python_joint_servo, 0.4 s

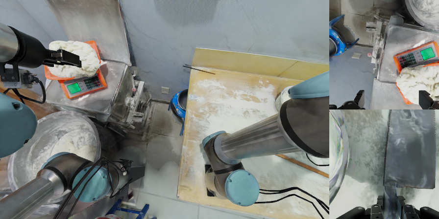R joints 19 -83 127 -134 -90 -150, 266 -640 57, 0 0 -100, -98 19 0, 27. L joints 73 -127 112 -103 -81 -15, 371 334 428, 48 1 -88, 0 100 2, 88. Camera 72 -2 767, 38 2 -92, 2 -100 -2
right.servo_j([0.330, -1.445, 2.213, -2.341, -1.569, -2.626])
right.gripper.move(0.027)
left.servo_j([1.266, -2.216, 1.962, -1.793, -1.416, -0.260])
left.gripper.move(0.088)

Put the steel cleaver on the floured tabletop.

right.servo_j([0.307, -1.449, 2.218, -2.343, -1.569, -2.684])
right.gripper.move(0.000)
